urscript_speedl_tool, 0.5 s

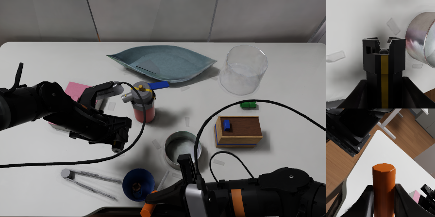R -14 472 67, -94 34 -1, -24 -63 74, 18. L -110 586 238, 48 88 3, 88 -48 -4, 28. Camera 706, 0 88 48, 100 0 0

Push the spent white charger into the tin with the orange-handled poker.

speedl(in_tool([-0.002, 0.008, -0.001, -0.02, -0.01, 0.00]), a=5) # right
rq_move(246) # right
speedl(in_tool([-0.092, 0.179, 0.136, -0.55, -1.06, -0.58]), a=5) # left
rq_move(209) # left
